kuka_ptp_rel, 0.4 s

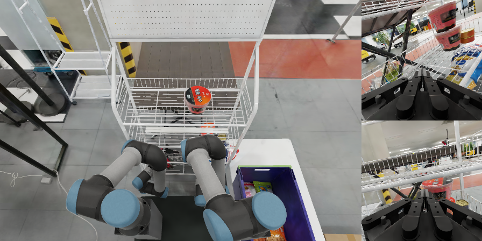R joints -164 27 92 -299 -109 11, 394 -85 622, 100 -6 1, -5 -98 -19, 1. L joints -194 40 65 -276 -113 25, 457 168 464, 78 -61 -15, -62 -70 -36, 1. Camera -112 37 1817, 54 2 -84, 1 -100 -1

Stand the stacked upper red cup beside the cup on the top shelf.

R: PTP_REL {A1 -2.20, A2 0.89, A3 -1.70, A4 0.22, A5 1.32, A6 -0.04}
R: GRIP(0.0)
L: PTP_REL {A1 -3.72, A2 -0.61, A3 -0.35, A4 0.06, A5 3.72, A6 2.80}
L: GRIP(0.6)
